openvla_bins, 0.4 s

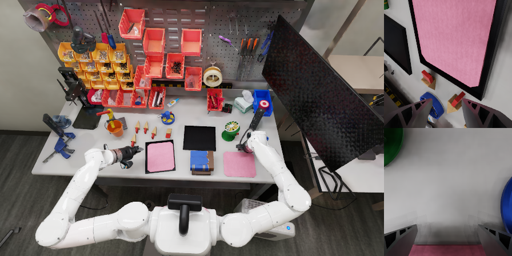R 342 141 1310, 1 22 97, 100 4 -2, 57. L -305 128 1202, 52 -7 85, -76 41 50, 27. Camera 1198, 1 -54 -84

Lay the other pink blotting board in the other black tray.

128 135 129 128 128 128 182 128 128 128 128 128 128 92
